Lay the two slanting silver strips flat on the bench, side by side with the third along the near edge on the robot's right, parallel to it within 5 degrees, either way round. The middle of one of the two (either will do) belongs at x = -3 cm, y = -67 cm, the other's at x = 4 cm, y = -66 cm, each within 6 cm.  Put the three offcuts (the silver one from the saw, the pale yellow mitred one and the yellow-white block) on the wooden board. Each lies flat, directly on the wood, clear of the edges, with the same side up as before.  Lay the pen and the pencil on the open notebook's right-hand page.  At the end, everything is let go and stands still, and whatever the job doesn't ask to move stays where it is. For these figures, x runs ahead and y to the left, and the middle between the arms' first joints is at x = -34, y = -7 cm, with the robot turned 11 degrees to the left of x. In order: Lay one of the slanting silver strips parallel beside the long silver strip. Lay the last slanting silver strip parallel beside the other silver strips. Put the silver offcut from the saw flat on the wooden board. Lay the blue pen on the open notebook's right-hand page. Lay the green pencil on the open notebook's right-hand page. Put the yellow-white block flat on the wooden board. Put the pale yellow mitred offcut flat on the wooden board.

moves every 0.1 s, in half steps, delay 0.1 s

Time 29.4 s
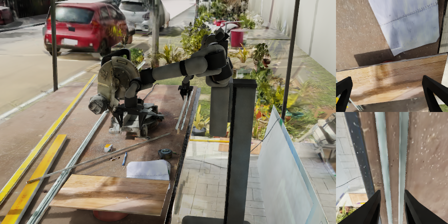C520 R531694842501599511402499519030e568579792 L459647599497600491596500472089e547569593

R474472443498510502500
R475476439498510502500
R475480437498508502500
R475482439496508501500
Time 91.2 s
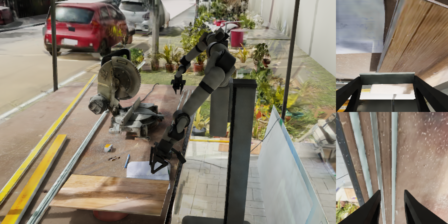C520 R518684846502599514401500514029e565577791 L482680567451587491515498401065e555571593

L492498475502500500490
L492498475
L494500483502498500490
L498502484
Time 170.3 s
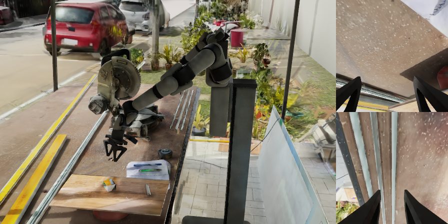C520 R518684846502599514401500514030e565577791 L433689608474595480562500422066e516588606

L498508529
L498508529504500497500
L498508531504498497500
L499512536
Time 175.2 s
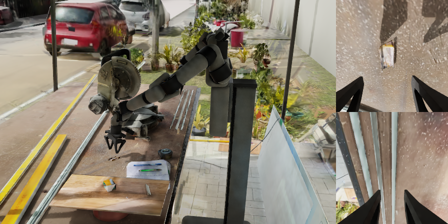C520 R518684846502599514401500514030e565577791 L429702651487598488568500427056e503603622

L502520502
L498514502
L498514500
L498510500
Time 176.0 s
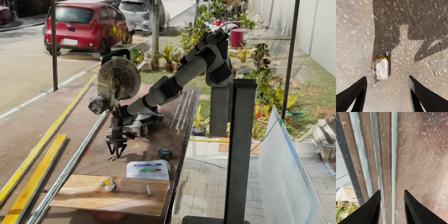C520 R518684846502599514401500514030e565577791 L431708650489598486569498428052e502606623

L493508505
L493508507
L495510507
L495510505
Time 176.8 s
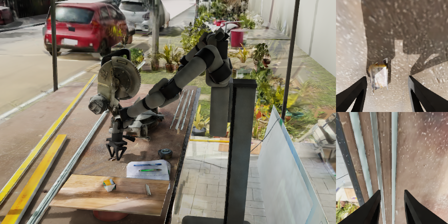C520 R518684846502599514401500514030e565577791 L431711650489598486570498428052e502609625

L495504507
L495502507
L493500507
L495500505
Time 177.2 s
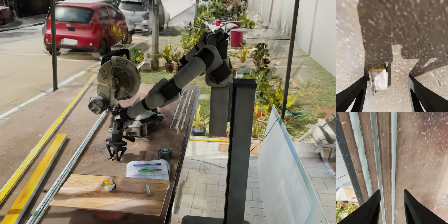C520 R518684846502599514401500514030e565577791 L431712650489598486569498428052e502609625

L497500505
hold
hold
hold
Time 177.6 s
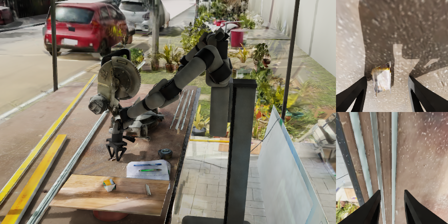C520 R518684846502599514401500514030e565577791 L430712651488598487569499427052e502610625

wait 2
L496500503500500500460
L495498505500500500460
L495498507500500500462
L497498506500500500480
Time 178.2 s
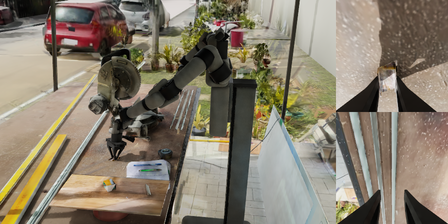C520 R518684846502599514401500514030e565577791 L429712651487598488569500427020e501610626

L500500502498500500480
L500500498498500498480
hold
hold
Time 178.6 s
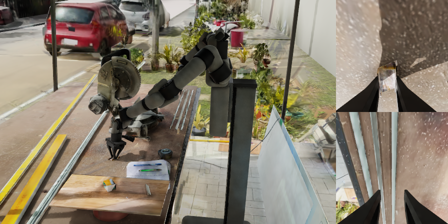C520 R518684846502599514401500514030e565577791 L429712652487598488569500427020e501610627

L504500497
hold
L503500495
hold
L502488498
L502476498
L499468496
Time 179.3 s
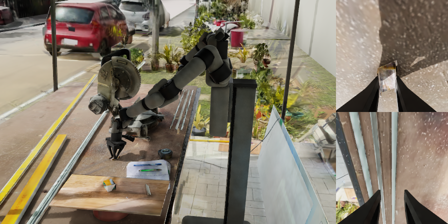C520 R518684846502599514401500514030e565577791 L429711653487598488568500427020e501609626

L498466488
L500470488
L503470492
L503470494
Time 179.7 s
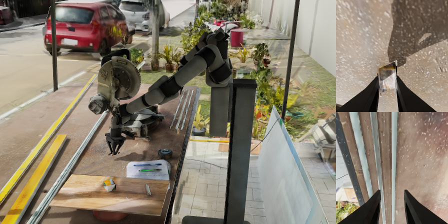C520 R518684846502599514401500514030e565577791 L428706652487598488568500427020e502606624

L501480494
L504484483
L509484477500496500490
L508480471
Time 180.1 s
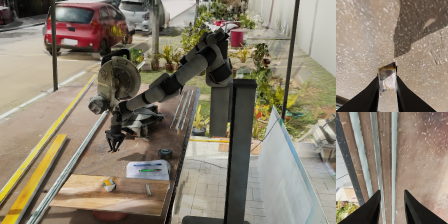C520 R518684846502599514401500514030e565577791 L429701652487598488568500427020e503603622

L506478471500494500490
L507478475
L509478475500496500490
L510480472
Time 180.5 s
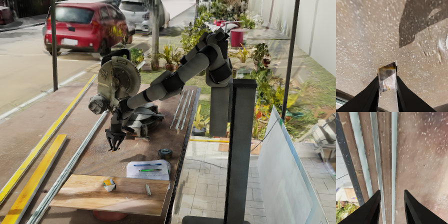C520 R518684846502599514401500514030e565577791 L430697647487598488570501428020e505599618

L510486470500494498490
L510490468500494498490
L512494468500494498490
L512494468
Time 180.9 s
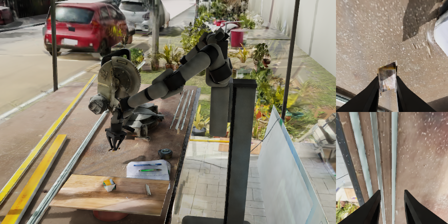C520 R518684846502599514401500514030e565577791 L431694641488598487572500430020e507596615

L512496468500494500490
L512494470
L510494472500496502490
L505494479
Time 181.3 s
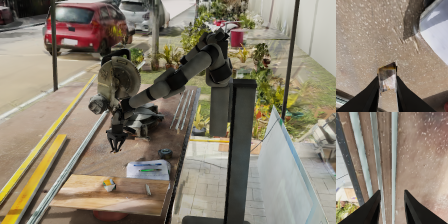C520 R518684846502599514401500514030e565577791 L434694636489598486574499432020e509595613

L503494481502496502490
L505494479504496501490
L507494475504496501490
L508494473502496502490
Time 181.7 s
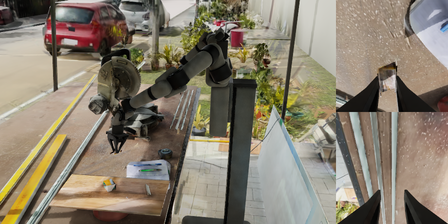C520 R518684846502599514401500514030e565577791 L435693630490598485576498435020e511593611

L509494475502496502490
L507494477505496503490
L507494475505496503490
L508496483
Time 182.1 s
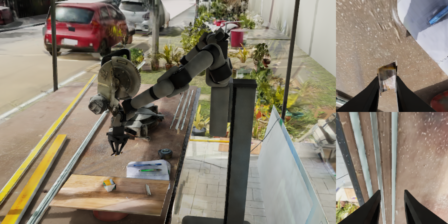C520 R518684846502599514401500514030e565577791 L437692625490598484577498436020e513592609

L506496485504498501490
L506494483504496501490
L507494475
L506494473502496502490
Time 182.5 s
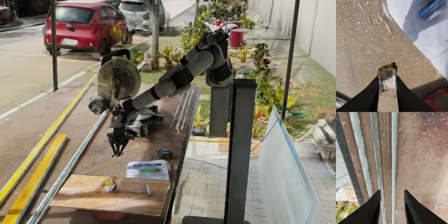C520 R518684846502599514401500514030e565577791 L439691620490598484579498438020e515590607

L509494475
L509494475503496504490
L508494473503494504490
L503494481
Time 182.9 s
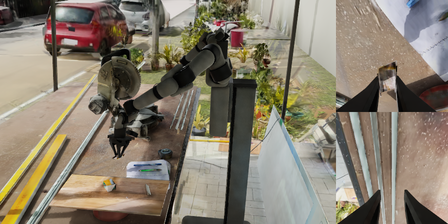C520 R518684846502599514401500514030e565577791 L441690614491598484580498440020e517589605

L502494484
L503494479505496503490
L506494471503494504490
L508494469502494502490
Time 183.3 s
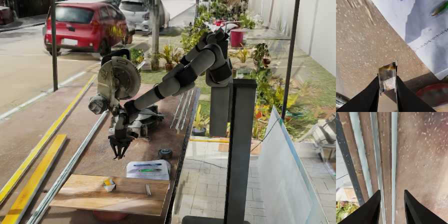C520 R518684846502599514401500514030e565577791 L442690611491598484581498442020e518588604

L508494471
L506494471502496502490
L506492467503494504490
L503494477503494504490
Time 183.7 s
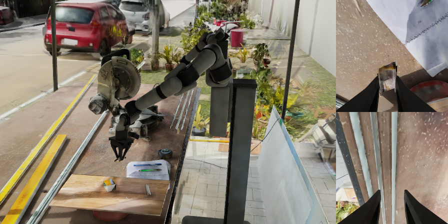C520 R518684846502599514401500514030e565577791 L444689605492598484583498444020e520587602

L503494475503496504490
L505496475503496504490
L508494467502494502490
L509494464502494502490
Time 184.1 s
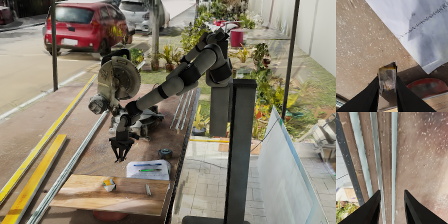C520 R518684846502599514401500514030e565577791 L445688600492598484584498446020e522586601

L508494467502494502490
L506494469503494504490
L506494469503494504490
L505496477
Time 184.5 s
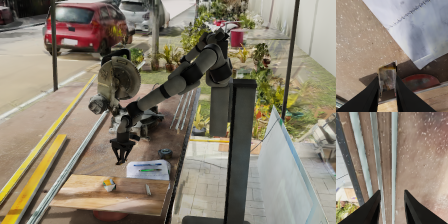C520 R518684846502599514401500514030e565577791 L447687594492598483585498448020e524585600

L505496477
L505496475503496504490
L504494469503494504490
L506494467503492504490
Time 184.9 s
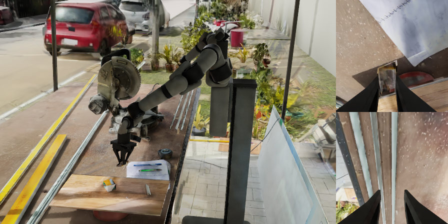C520 R518684846502599514401500514030e565577791 L449686591493598483586498449020e525585599

L504494469503494504490
L504494471503494504490
L506492469503494504490
L503494477
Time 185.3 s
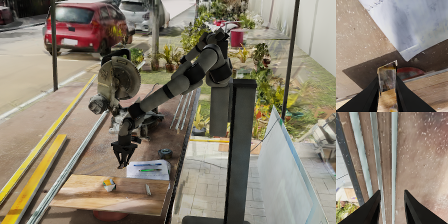C520 R518684846502599514401500514030e565577791 L451686585493598483588498452020e526584598

L501494476503496504490
L503494475503496504490
L504492469503494504490
L506492467503494504490
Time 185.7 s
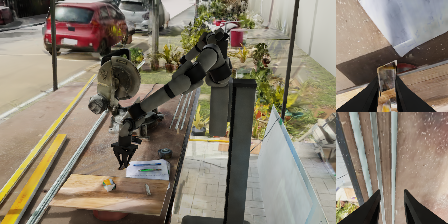C520 R518684846502599514401500514030e565577791 L452685580494598483589498454020e527584598

L506494469503494504490
L506494471503494504490
L504494471503494504490
L501494478503496504490
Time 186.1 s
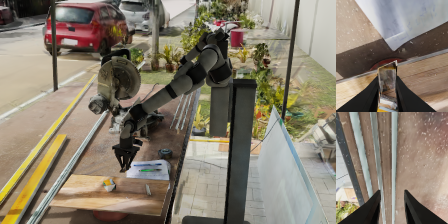C520 R518684846502599514401500514030e565577791 L454684574495598483590497457020e528584597

L503494477503496504490
L503494475503496504490
L506492467501494504490
L506492467501494504490
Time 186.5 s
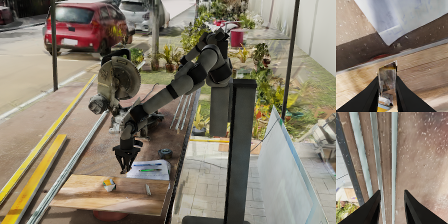C520 R518684846502599514401500514030e565577791 L455683570495598483591497458020e528584597

L506494469503494504490
L504492469503494506490
L506494471503496504490
L503494479
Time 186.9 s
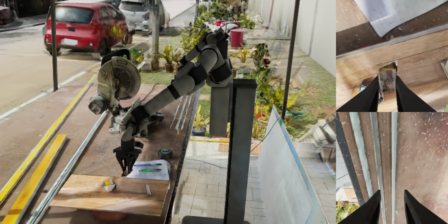C520 R518684846502599514401500514030e565577791 L457682563496598483592497462020e528585596

L503496477501496504490
L502500473501494504490
L506500467501494504490
L504500469503496504490
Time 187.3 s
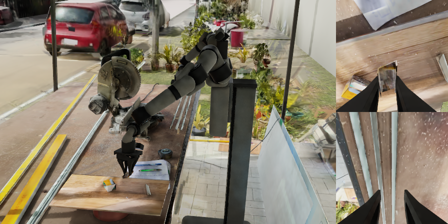C520 R518684846502599514401500514030e565577791 L459682559496598483594498465020e528585596

L503502475503496504490
L503500475
L500504486
L496508488
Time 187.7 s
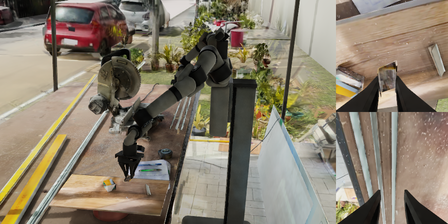C520 R518684846502599514401500514030e565577791 L461682553496598483595498468020e528587596

L495514493
L494516497
L492514499
L492512497
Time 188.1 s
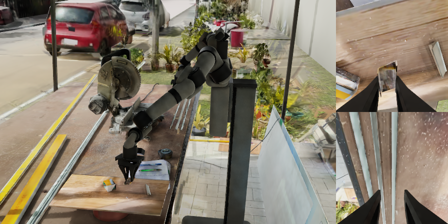C520 R518684846502599514401500514030e565577791 L461684551496598483595498468020e526589596

L494510497
L494510497e501510496
L494510499
L502512498
